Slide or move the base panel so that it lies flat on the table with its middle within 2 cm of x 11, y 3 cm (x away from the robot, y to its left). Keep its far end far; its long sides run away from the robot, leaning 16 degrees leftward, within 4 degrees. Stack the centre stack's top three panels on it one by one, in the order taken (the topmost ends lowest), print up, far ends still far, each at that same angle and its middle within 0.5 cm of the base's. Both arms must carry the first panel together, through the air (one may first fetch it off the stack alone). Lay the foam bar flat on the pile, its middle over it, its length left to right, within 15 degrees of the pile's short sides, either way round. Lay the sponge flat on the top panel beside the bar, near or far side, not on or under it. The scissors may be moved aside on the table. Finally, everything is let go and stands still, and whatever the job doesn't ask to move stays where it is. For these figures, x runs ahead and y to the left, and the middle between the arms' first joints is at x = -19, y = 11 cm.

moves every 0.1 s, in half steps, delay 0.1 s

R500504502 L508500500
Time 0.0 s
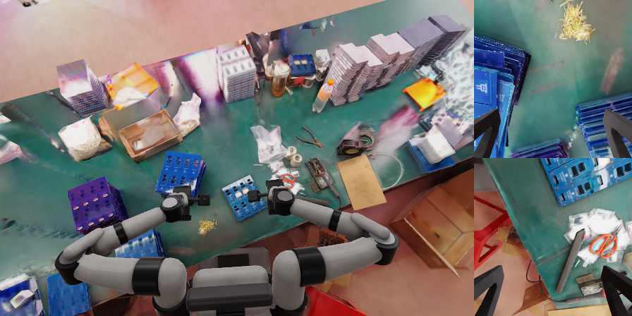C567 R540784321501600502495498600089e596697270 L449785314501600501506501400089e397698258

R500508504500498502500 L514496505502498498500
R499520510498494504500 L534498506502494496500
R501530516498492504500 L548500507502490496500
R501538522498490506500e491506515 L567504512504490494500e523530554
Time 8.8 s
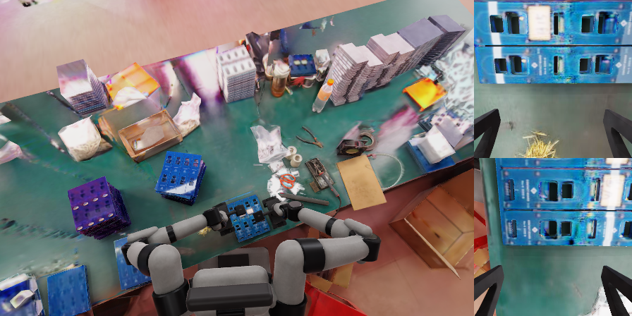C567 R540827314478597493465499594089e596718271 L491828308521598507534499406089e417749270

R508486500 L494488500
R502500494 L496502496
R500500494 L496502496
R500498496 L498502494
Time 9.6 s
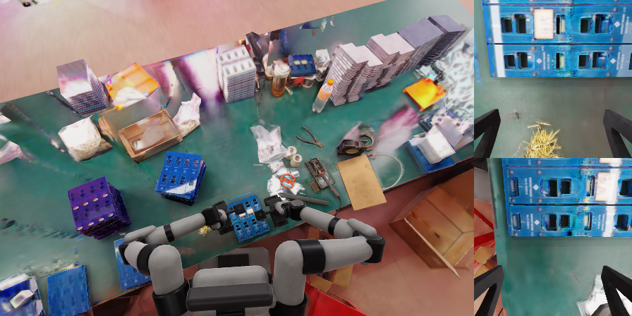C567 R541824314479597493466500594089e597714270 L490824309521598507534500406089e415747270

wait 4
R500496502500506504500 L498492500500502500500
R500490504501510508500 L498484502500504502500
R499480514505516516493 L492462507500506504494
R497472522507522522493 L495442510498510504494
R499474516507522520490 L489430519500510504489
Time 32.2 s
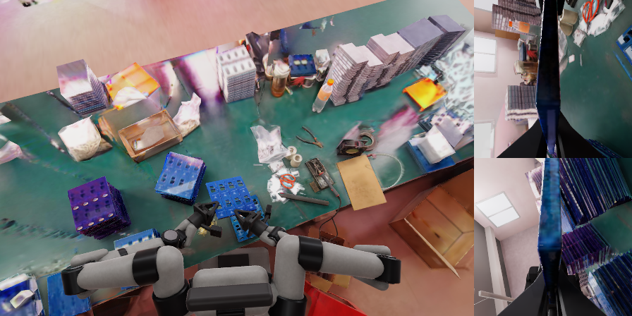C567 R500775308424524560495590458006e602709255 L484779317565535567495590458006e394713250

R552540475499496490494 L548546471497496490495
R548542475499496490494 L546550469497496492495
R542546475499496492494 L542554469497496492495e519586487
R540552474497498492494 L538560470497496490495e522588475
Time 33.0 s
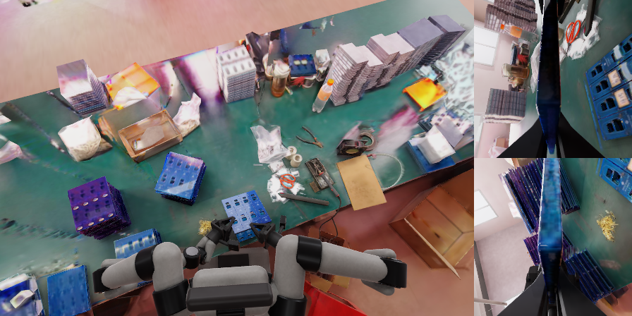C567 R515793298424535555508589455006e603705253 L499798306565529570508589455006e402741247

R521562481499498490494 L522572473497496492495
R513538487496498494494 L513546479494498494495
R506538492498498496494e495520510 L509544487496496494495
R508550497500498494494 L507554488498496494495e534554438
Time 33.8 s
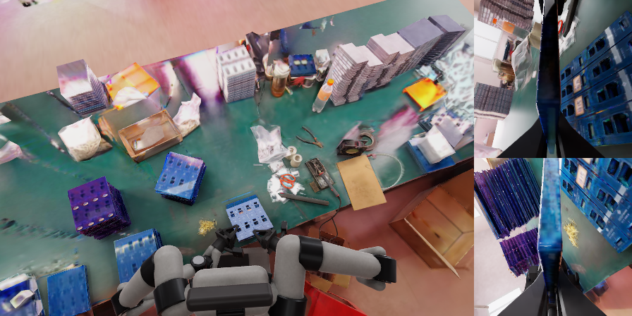C567 R519811293425543550518587453006e602715255 L504818300564525572518587453006e412759230

R500526500 L500528496
R500516504 L500516502
R500510506 L500510502e518514467
R502504504 L500504502500500500519e514510469
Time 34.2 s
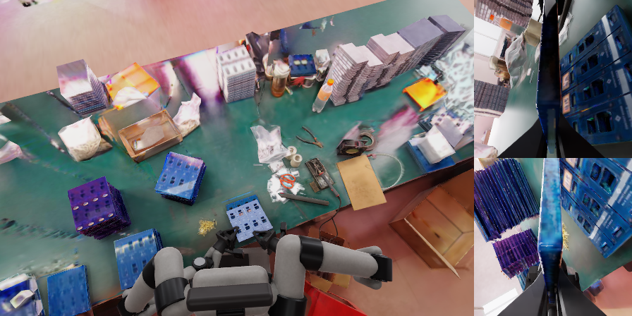C567 R519815293425544550520586453006e601719256 L504823300564525573520586453006e416763226

L500504498498500502519
Re502504492 L502500498500502500515
R504500502e502504492
R502502494 L500496504
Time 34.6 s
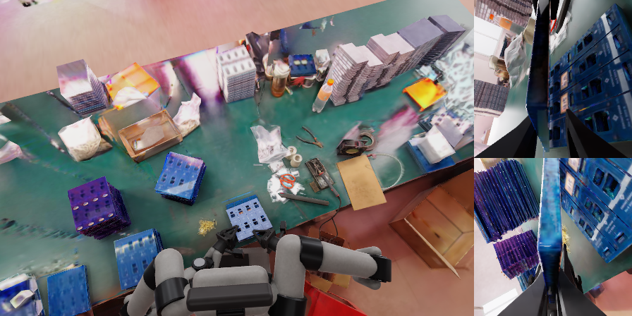C567 R519816294425543551519587454006e601720256 L504824300564525573520586453023e417764222

R502502494 L500496504
R504500502
R504500502 L494496494
R500500502 L487494485
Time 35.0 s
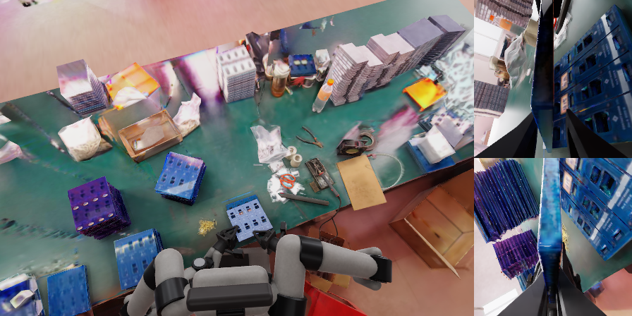C567 R519816293425544550519586453006e602720255 L504824299564525573520586453024e417764222

R500508500506500502494 L470490468500500500507e480478465
R502516496512500505494 L457486451500498500507e473468450
R505530490519500509494 L466466460490502501500
R505538488525502510494 L483442479480506499500
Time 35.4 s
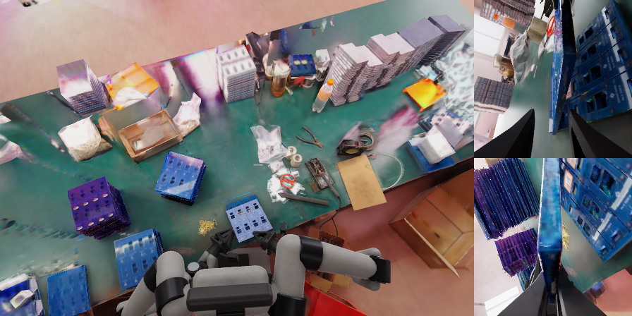C567 R520818292424539552517589458006e601722255 L498820294564525573519586453029e413759218

R501532490520502507494 L488446503484504501500
R497528490517500509494 L484452507486504503496e459454515
R500530496521500509494 L482448505482504503500e454442527
R504534494521502509494 L482434507482504501500
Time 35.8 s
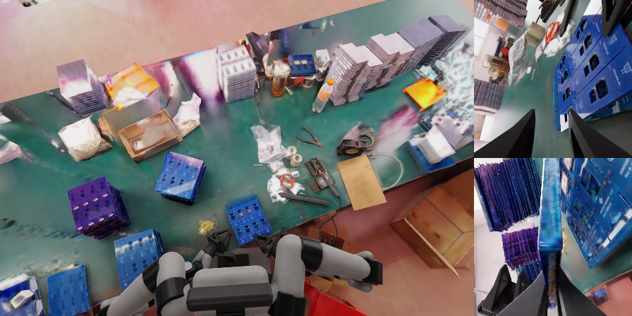C567 R521824290422526557512595472006e599731253 L495808294566533567518580443027e403748221

R497532490521502509494 L478440507480506503500
R497532492523500509494 L473436516482506503500
R498530494519500509494 L466432532490504503500
R498518498514502507494e487536481 L472454534498502506500
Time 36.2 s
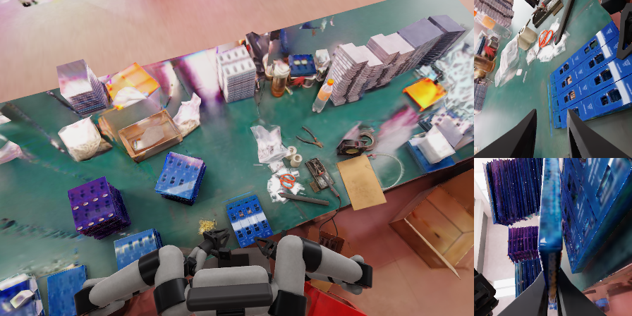C567 R521831289421513560506599486006e596741251 L492796293569543558517569429026e394731234

R496510500508502504494e491524485 L481464523496502504494
R496508496504500502494 L485468513490502499494
R496506496506500502494 L481470517494502502500
R500506500506500502494 L483476517496502502500
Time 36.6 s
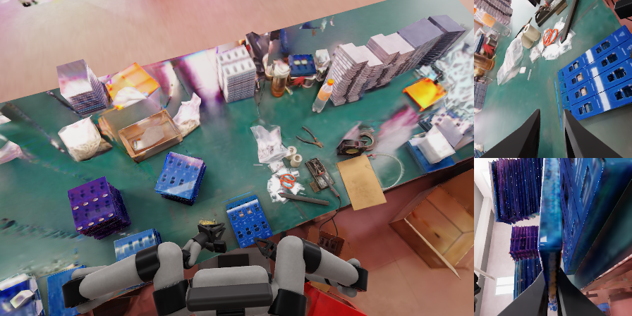C567 R521833288421508561504600491006e594745249 L489788297569546555515566426020e392717241

R500504500 L492482505492502500500
R498502502 L492484507
R500502502504500502494 L494488506496502502500
R500502502 L494492504
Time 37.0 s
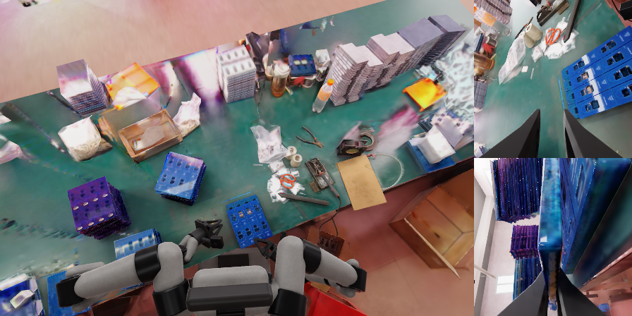C567 R521834288421507561503600493006e594747248 L487785299570548553514563424020e392711242

R498502502 L494490504
R496502502 L494490502496500500500e505472508
R500502500504500502494 L494492504494500500500e505472508
L495490514
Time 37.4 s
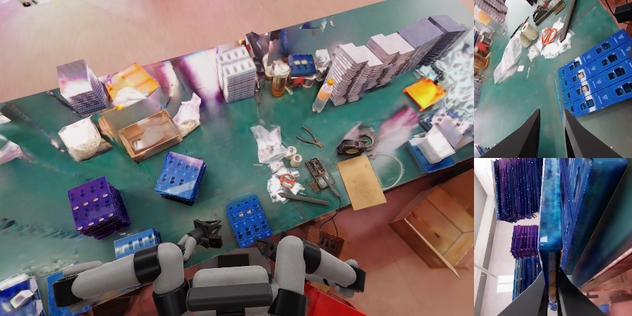C567 R521835288421505561502600494006e593747248 L485784298570551550513560421020e392707243

L501488512
L502496502
hold
hold
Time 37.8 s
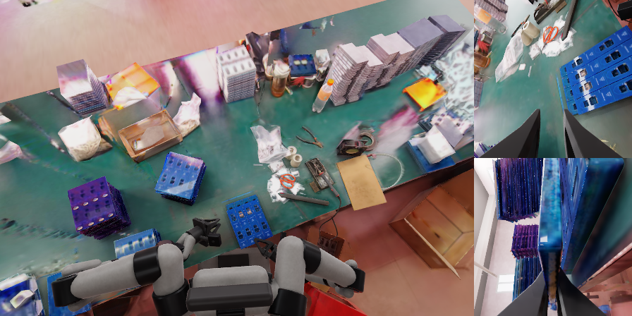C567 R521835288421505561502600495006e593748248 L485783299570551551513561422020e393705243

hold
hold
R502500502 L496492502498502500500
R502500502500502500494 L490486503496502500500
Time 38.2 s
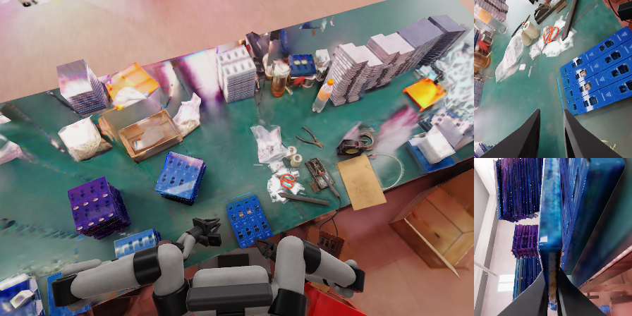C567 R521835288421504561502600495006e593748248 L485782299570550550513560421020e393704243

R504500502 L473472514490502501500
R504500502 L463460522486504503500
R504500502500502500525 L454452533486504503495
R504500502500502500525 L452456537482504503495
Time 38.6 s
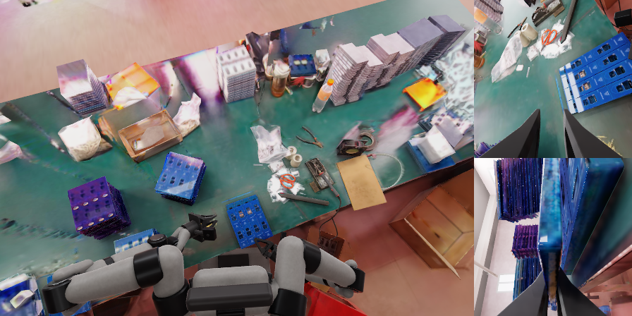C567 R521835288421504561501600495009e593748248 L481776302572553544512553416018e393696241

R504500500500502500519 L453460539484504503500
R504502500 L449472543484504503500
R504502502 L447478547482504503500
L445478551482504503500
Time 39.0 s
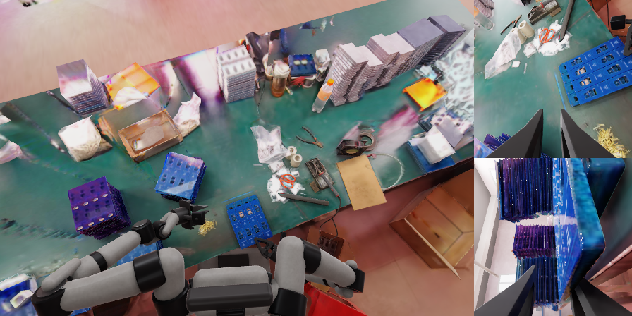C567 R522835288421504561501600495029e593748248 L472768310574559534508541409015e395687238

L466484532490502501500
R504502498496500496500 L468492534490502501495
R504502494495500492500 L461496540482506501495
R504500492495500490500 L444492559484504501500e506506530
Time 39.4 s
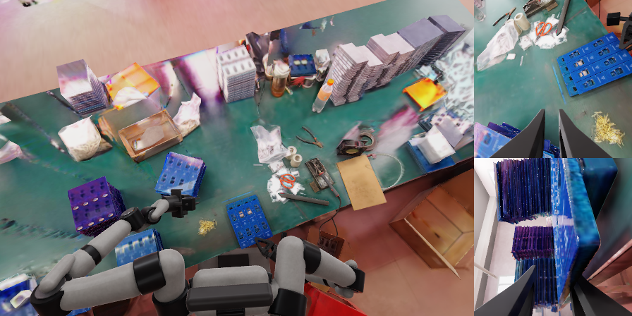C567 R522835288422506562503600494029e593748248 L464765318574562525506531405010e395686240

R500498492496500494500 L468494536490502499500e507502522
R505498490493500490500 L472494538490506501500
R507500486489498483500 L465490550486506499500
R507498482487498481500 L444504555482502503500
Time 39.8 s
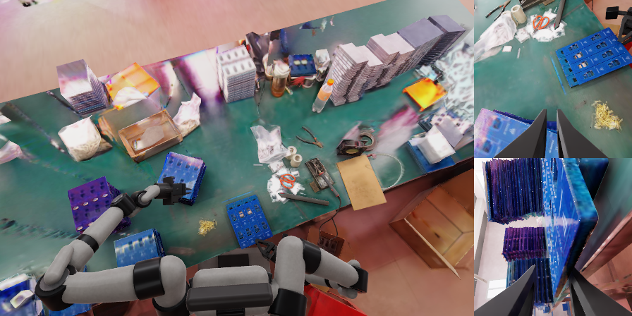C567 R523836286423514562510599489029e595745248 L456763327575564516503521402009e395688245

R508496493493498488500 L468508530486502501500
R507496490493498488500 L472508532486504499500
R507500486489498483500 L464514534482506499500
R505496484489498483500 L457514541486502501500
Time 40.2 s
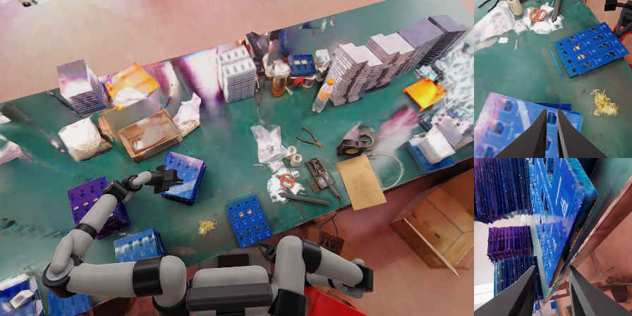C567 R524836283424527560520596482029e597740249 L447763335575566507499512401009e395692251

R506496492495498488500 L474512524490500499500
R502498496495496488495 L483512517490500499492
R498500498491496485495 L481510517490502499492
R496496500493496488500 L481508519492500500500
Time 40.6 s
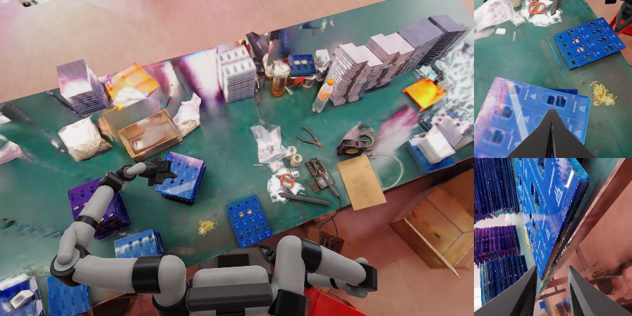C567 R525837281427538557530593476027e598737249 L442765341574567502498505400000e395697257

R500496502495494490500 L485508513492500500500
R500498498495494492500 L490510507492500500500
R498498498496496494500 L492508507
R494500494489494485493 L494506504
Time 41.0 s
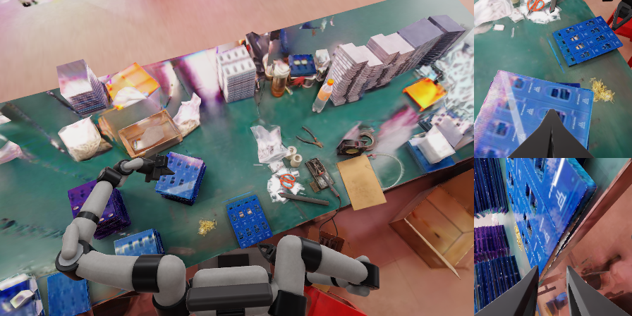C567 R526837282429545554537589474025e599734251 L439765343574567499497501400000e396699260

R495502492482490475493 L496504500
R494498500482488471490 L496504500
R496500502482488469493 L496504500
R494500496482488471492 L496504500
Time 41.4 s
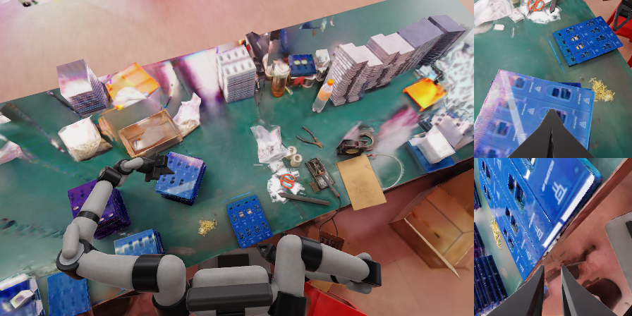C567 R526838280437564544554577466013e599731253 L439765344575567498497501400000e396700261

R492500496482488471500 L496504500
R490498499484488475492 L496504500
R486496501485488479500
R490496499493492490500
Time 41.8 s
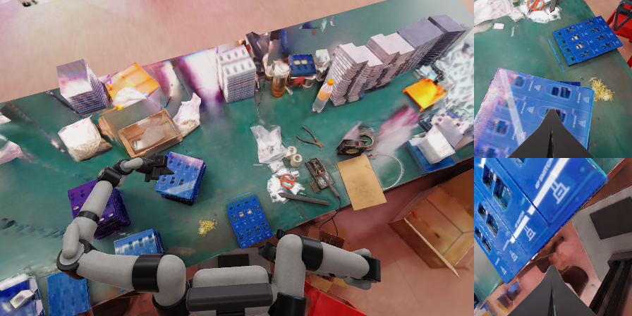C567 R527840279450581530571558461000e599730255 L438766344575567498497500400000e396700261

R488492499
R492494496
R492494498
R492494498
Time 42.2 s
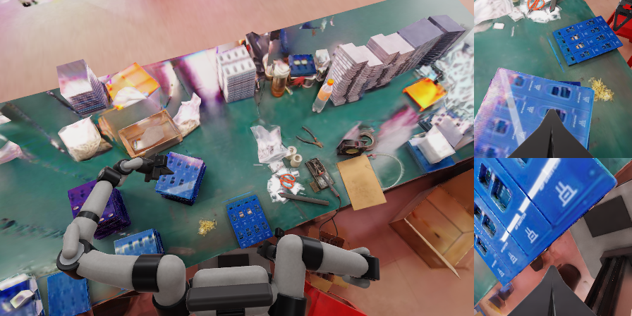C567 R526840279452583527573555460000e598731256 L438766344575567498498500400000e396700261

R492494498
R496496500
hold
hold
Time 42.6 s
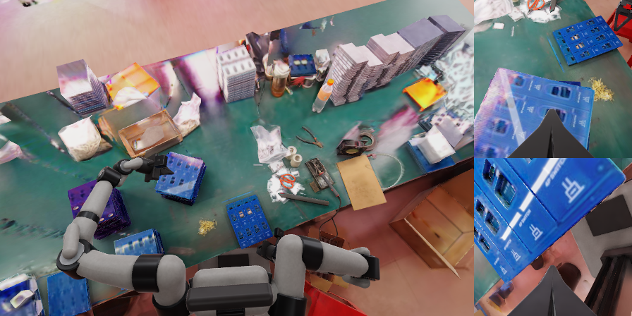C567 R526839279451583527573556461000e598731256 L438766344575567498498500400000e396700261

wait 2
R494500500 L500502508502502506500
R488500499 L499506516501504512500
R480502499 L498510532504506524500
R476502499 L497510548506508532500
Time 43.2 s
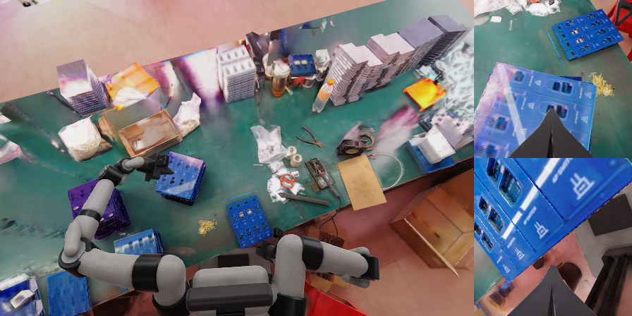C567 R524839279450583527573556462000e598731256 L438769345570571497496499400000e397701263

R482502507 L498504560510510537500
R489502515 L500506558508512537500
R490504527e489504523 L501510554508512537500
R491504544e486504531 L499512556508510537500
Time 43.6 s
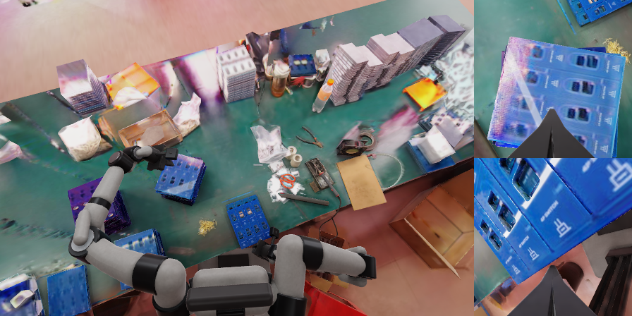C567 R520838280450582526573557462000e597733258 L436772356549587496490501401000e401702271

R493504550 L499512556508510537500
R493504544 L501514554508512537500
R498506528 L503516554506512538500
R503506520 L503520552506510538500
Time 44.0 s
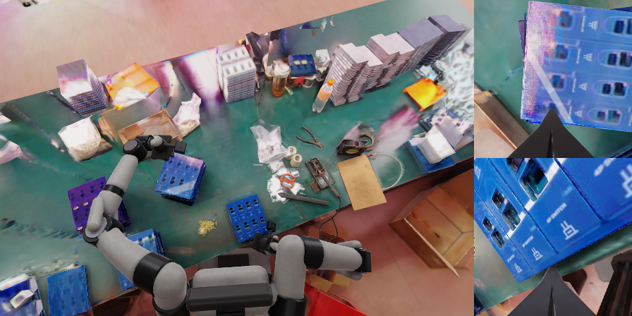C567 R517838287449582526573557462000e595734262 L434775367523597499483503402000e409704280

R507506512e493494518 L503522550506512536500
R507506510e493492520 L501522548506512536500
R512500505 L502524538504510534500
R508494499 L508524529504510528500
